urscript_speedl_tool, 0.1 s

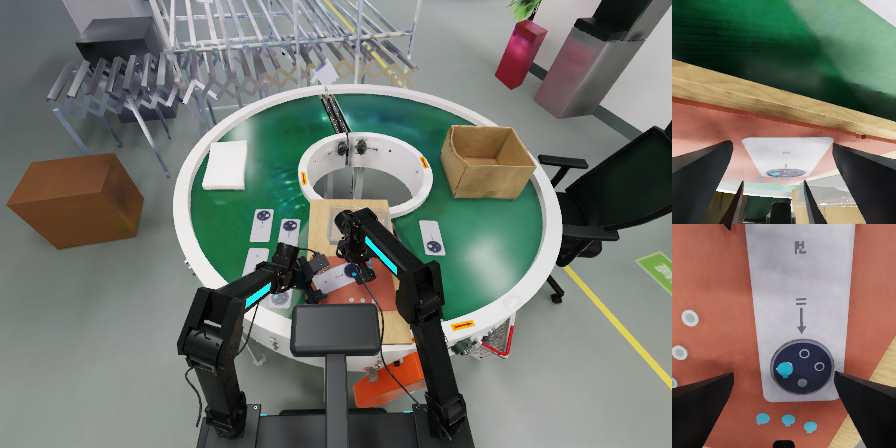R 81 838 511, 3 100 0, -39 1 92, 83. L -33 852 470, 58 76 29, -44 -1 90, 83. Camera 922, 2 76 64, 100 -2 0

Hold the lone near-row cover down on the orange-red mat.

speedl(in_tool([-0.005, -0.003, 0.008, -0.02, -0.04, 0.02]), a=5) # right
rq_move(0) # right
speedl(in_tool([0.002, 0.001, 0.003, 0.00, 0.00, 0.00]), a=5) # left
rq_move(0) # left
